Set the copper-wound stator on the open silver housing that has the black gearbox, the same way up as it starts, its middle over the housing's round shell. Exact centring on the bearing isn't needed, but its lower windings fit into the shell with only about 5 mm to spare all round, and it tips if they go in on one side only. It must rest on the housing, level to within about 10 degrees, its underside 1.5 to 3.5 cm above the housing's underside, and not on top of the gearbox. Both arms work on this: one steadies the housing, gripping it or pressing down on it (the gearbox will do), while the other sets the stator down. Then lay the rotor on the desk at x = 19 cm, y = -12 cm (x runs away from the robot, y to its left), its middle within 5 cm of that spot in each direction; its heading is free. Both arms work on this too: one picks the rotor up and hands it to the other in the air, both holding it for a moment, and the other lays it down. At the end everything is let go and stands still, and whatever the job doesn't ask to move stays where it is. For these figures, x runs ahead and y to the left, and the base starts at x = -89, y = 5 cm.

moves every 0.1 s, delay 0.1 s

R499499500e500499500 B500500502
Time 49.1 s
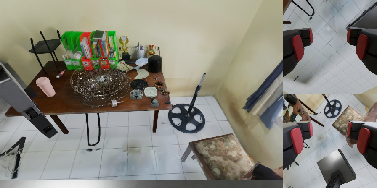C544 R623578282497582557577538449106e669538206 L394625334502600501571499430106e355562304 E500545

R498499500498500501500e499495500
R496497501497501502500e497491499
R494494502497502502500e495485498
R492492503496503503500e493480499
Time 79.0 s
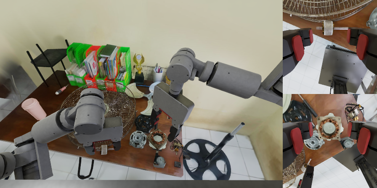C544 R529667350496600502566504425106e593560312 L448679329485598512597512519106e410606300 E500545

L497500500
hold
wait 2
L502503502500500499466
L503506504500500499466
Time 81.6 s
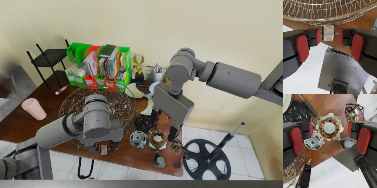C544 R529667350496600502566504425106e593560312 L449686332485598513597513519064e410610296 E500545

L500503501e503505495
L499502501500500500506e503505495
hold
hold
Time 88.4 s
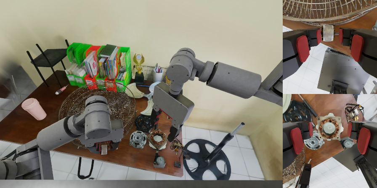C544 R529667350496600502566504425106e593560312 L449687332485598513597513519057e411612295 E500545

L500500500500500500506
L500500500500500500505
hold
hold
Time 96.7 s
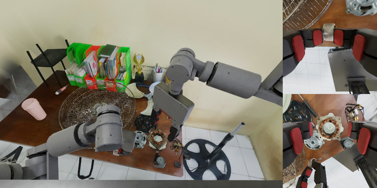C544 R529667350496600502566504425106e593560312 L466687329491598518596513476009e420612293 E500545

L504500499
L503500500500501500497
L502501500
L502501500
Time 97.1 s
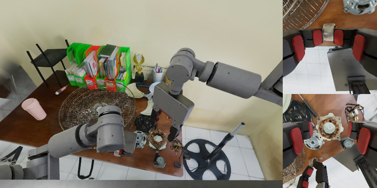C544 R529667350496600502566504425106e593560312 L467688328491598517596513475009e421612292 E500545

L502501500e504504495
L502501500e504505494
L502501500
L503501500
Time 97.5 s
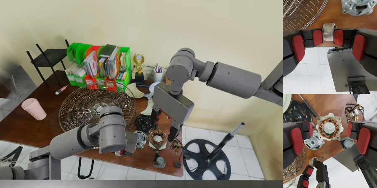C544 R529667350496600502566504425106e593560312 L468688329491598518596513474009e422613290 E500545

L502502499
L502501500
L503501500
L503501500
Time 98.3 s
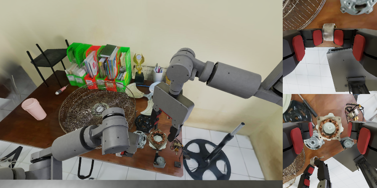C544 R529667350496600502566504425106e593560312 L470689328491598518596513474009e423613289 E500545

hold
hold
hold
L500500500500500500514
L500499500500500500507
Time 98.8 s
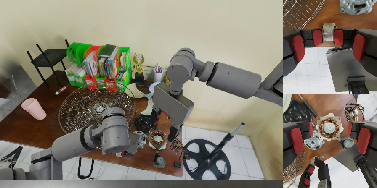C544 R529667350496600502566504425106e593560312 L470689328491598518596513474009e424614289 E500545

L500497499500500500515
L500500500500500500510 B500500500
L500500500500500500513
hold
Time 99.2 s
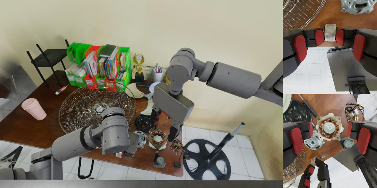C544 R529667350496600502566504425106e593560312 L469689328491598518596514474022e424614289 E500545

L500500500500500500510
hold
L500500500500500500509
hold
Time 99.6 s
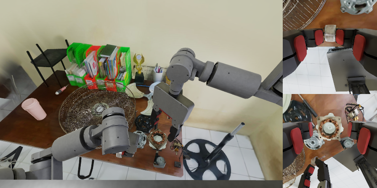C544 R529667350496600502566504425106e593560312 L469689328491598518596513474020e424613289 E500545

L500500500500500500510
hold
L500500499500500500512
L500500500500500500508
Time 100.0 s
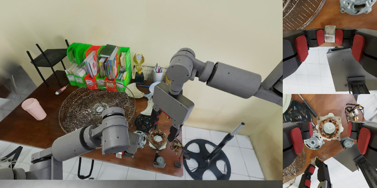C544 R529667350496600502566504425106e593560312 L470688328491598518596513474019e424613289 E500545

L500502500500500500512
L500501500500500500510
hold
L500500500500500500508
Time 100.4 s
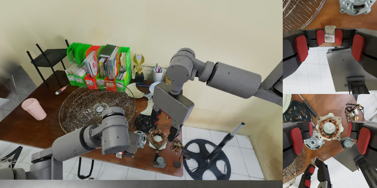C544 R529667350496600502566504425106e593560312 L470688328491598518596513474018e424613289 E500545

hold
L501500500500500500510
hold
L500500500500500500509
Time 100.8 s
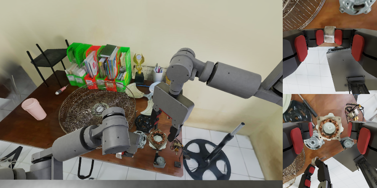C544 R529667350496600502566504425106e593560312 L470688328491598518596513474021e424613289 E500545

hold
L500500500500500500510
hold
L500500500500500500510
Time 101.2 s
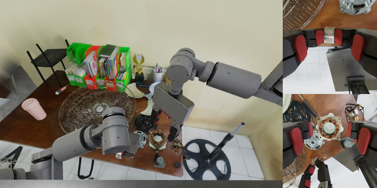C544 R529667350496600502566504425106e593560312 L470688328491598518596513474020e424613289 E500545

L500500500500500500508
L500500500500500500512
hold
L500500500500500500510
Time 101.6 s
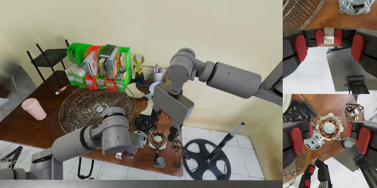C544 R529667350496600502566504425106e593560312 L470688328491598518596513474021e424613289 E500545

hold
L500500500500500500510
hold
L500500500500500500509
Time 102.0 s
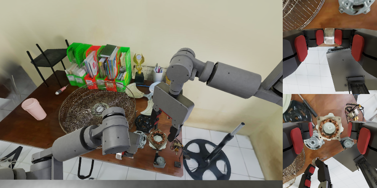C544 R529667350496600502566504425106e593560312 L470688328491598518596513474020e424613289 E500545

hold
L500500500500500500507
hold
L499500500500500500507
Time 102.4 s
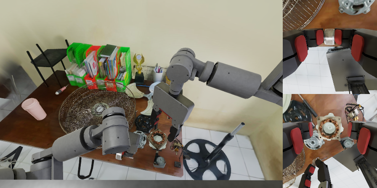C544 R529667350496600502566504425106e593560312 L470688328491598518596513474018e424613289 E500545

L500500500500500500507
L500500500500500500507
L500500500500500500515
L500500500500500500509
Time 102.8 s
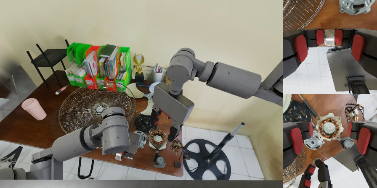C544 R529667350496600502566504425106e593560312 L470688328491598518596513474018e424613289 E500545

L500500500500500500505
L500500500500500500508
hold
L500500500500500500509
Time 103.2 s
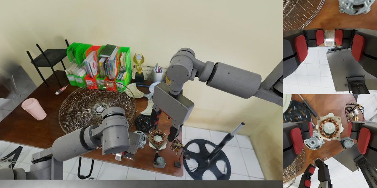C544 R529667350496600502566504425106e593560312 L470688328491598518596513474018e424613289 E500545

hold
L500500500500500500509
hold
L500500500500500500507
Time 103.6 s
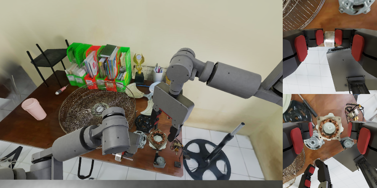C544 R529667350496600502566504425106e593560312 L470688328491598518596513474019e424613289 E500545

hold
L500500500500500500507
L500500500500500500506
L500500500500500500507
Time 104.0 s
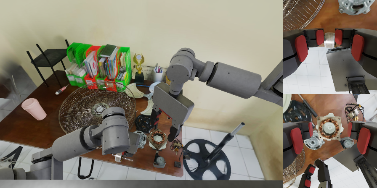C544 R529667350495600502566504425106e593560312 L470688328492598518596513474018e424613289 E500545

L500500501500500500514
L500500500500500500507
L500500500500500500513
L500500500500500500507
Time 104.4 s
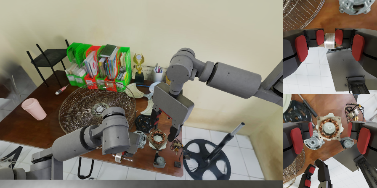C544 R529667350495600502566504425106e593560312 L470688328491598518596513474019e424613289 E500545

L500500500500500500512
L500500500500500500508
L500500500500500500512
hold
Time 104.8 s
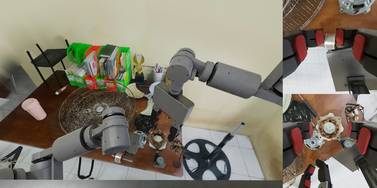C544 R529667350495600502566504425106e593560312 L470688328491598518596513474021e424613289 E500545

L500500500500500500510
L500499500
L500497499500500500510
L500497499
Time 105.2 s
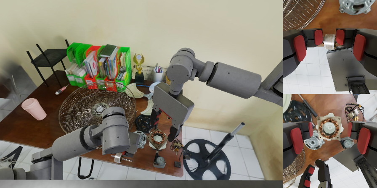C544 R529667350495600502566504425106e593560312 L470688328491598518596513474020e424613289 E500545

L501498500500500500510
L501498500500500500511
L500498500500500500523
L500497500500500500525
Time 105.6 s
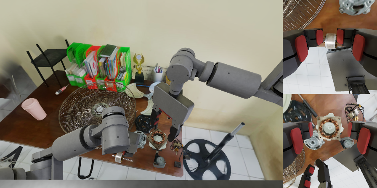C544 R529667350495600502566504425106e593560312 L470687328491598518596513474031e425613289 E500545

L501497499500500500536
L501492498500500500534
L501487498500500500537
L501482497500500500527
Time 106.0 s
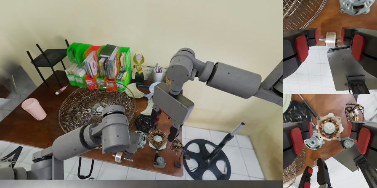C544 R529667350495600502566504425106e593560312 L470685328491598518596514474084e426612290 E500545

L502478496500500500519
L501486498500500500505e502491507
L501496500e497495506
hold
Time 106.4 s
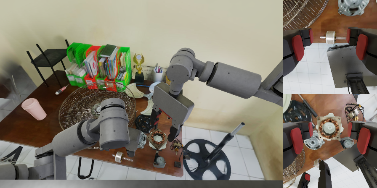C544 R529667350495600502566504425106e593560312 L471678326491598517596513475106e428609291 E500545

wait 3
L500500500500501500500e499500500
L500501499499504500500e498500501
L500501498498508501500e498500501
L501501497498513501500e497499502
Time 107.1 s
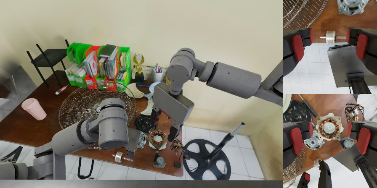C544 R529667350495600502566504425106e593560312 L471678326491598517595514471106e427609292 E500545

L501502497497516501500e496499503
L500503496496519502500e496499503
L501502495496521502500e496498504
L501502495496523502500e495498504
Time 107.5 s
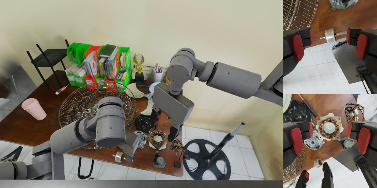C544 R529667350495600502566504425106e593560312 L471679324493599514583514447106e426608293 E500545

L501502495496525502500e494498504
L501502494496527501500e494498504
L501501493495527501500e493498504
L501501493495527501500e494497505
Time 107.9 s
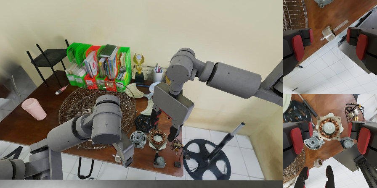C544 R529667350495600502566504425106e593560312 L472680322495599510557511418106e423608295 E500545

L501501494496527501500e493497505
L500501493496527500500e493498504
L500500493496526500500e493498504
L501500494497524500500e494498504
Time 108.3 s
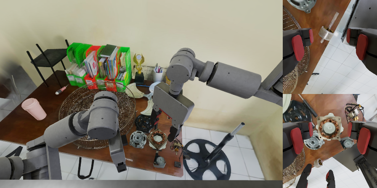C544 R529667350495600502566504425106e593560312 L472680319497600505519505402106e420607297 E500545

L501500494497522499500e494498503
L500500494498520499500e494499503
L500500496498517499500e496498503
L501500497498513500500e498498502
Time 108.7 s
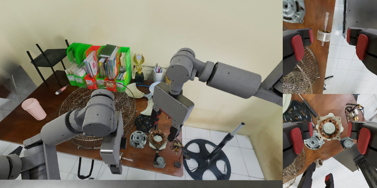C544 R529667350495600502566504425106e593560312 L472680317499600502488501401106e418606298 E500545

L501499497499510500500e499498502
L500499498500506499500e498500501
Le498501500
hold
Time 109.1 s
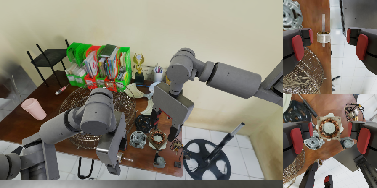C544 R529667350495600502566504425106e593560312 L472680316500600500475500403106e417605299 E500545

hold
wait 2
L498503505500500500488
L495506509499500501488
L495507510
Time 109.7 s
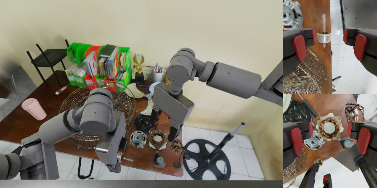C544 R529667350495600502566504425106e593560312 L472681317500600500475500403090e416605299 E500545

L495506509500501500491
L496506508500501500484
L496506507
L497505506500500500505e500505496
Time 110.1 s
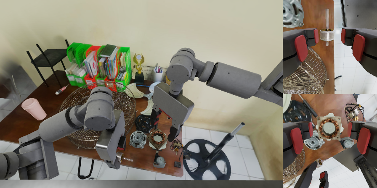C544 R529667350495600502566504425106e593560312 L470683320500600500474500403081e414605300 E500545

L498506504500500500489e502508494
L498507503500500500493
L500507500500500500511
L499506501
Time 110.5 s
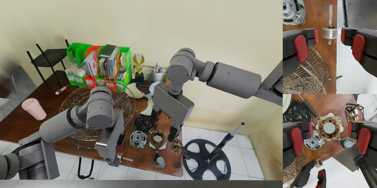C544 R529667350495600502566504425106e593560312 L469685323500600500474500403075e414607299 E500545

L499505501
L500505500500500500506
L500504500e502506494
L500504500e503507494
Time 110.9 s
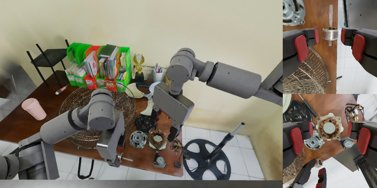C544 R529667350495600502566504425106e593560312 L469688323500600501475500403071e414607298 E500545

L499504500
L500503500500500500508
L500503500
L500503500
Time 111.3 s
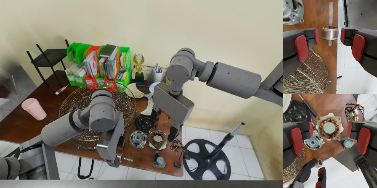C544 R529667350495600502566504425106e593560312 L469689323499600501475500403068e414609297 E500545

L500503500500501500505
L500503500
L500502500e503505495
L500502500e503506494
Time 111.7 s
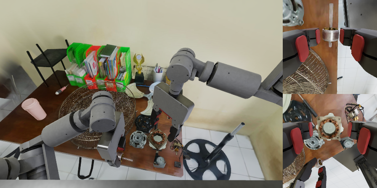C544 R529667350495600502566504425106e593560312 L469690324500600501474500403066e414609296 E500545

L499503500500499500507
L500503500
L500503500
L500502500500500500505
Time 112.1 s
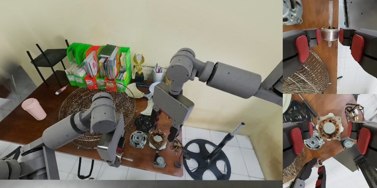C544 R529667350495600502566504425106e593560312 L469691323499600501474500403069e415611295 E500545

L500502500
L500502500
hold
L500501500500500500460
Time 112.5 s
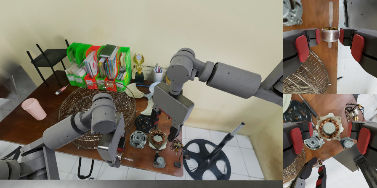C544 R529667350495600502566504425106e593560312 L469692323500600500475500403071e415611295 E500545

L500501500500500500460
L500500500500500500465
L500500500500500500486
L500500500500501500493
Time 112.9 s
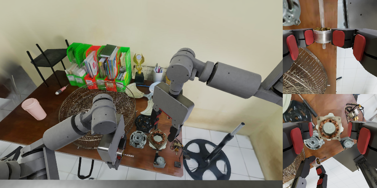C544 R529667350495600502566504425106e593560312 L469693322499600500475499403017e415612294 E500545

L500500500500500500495
hold
hold
hold
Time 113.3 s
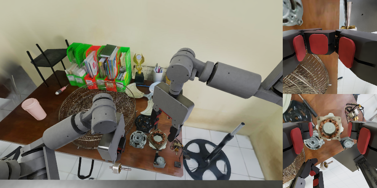C544 R529667350495600502566504425106e593560312 L469692324500600501474501403000e415611295 E500545

hold
hold
hold
hold
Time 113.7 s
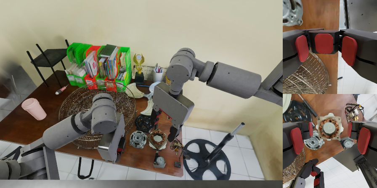C544 R529667350495600502566504425106e593560312 L469692324500600501474501403000e415611295 E500545

hold
hold
hold
hold
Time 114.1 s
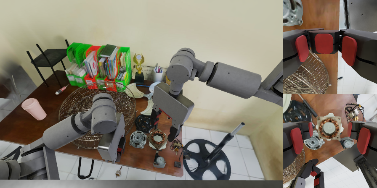C544 R529667350495600502566504425106e593560312 L469692324500600501474501403000e415611295 E500545

hold
hold
hold
hold
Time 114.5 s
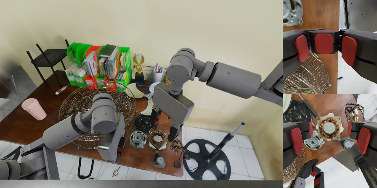C544 R529667350495600502566504425106e593560312 L469692324500600501474501403000e415611295 E500545

hold
hold
hold
R500499500 L497496497500500500537
R499499499501499501500 L494492493500500500537
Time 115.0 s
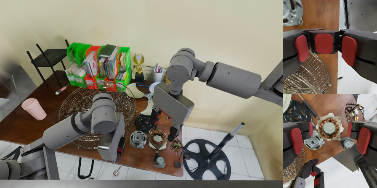C544 R529667350495600502566504425106e593560312 L469692324500600501474501403001e415611295 E500545

R498499499501499502500 L493491492500501500536
R498498500501499503500 L492492492500500500519
R498498500 L492492492
R498498500501499502500 L492491492500500500510
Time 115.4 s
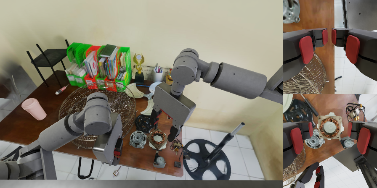C544 R529667349493600503567507426106e596560312 L466688320500600501474501403032e413612294 E500545

R498498500502499502500 L493491492500500500505
R499499499502499502500 L493492492
R498498499501499503500 L491494492500498500524
R497497500502499503500 L490497491499496501528
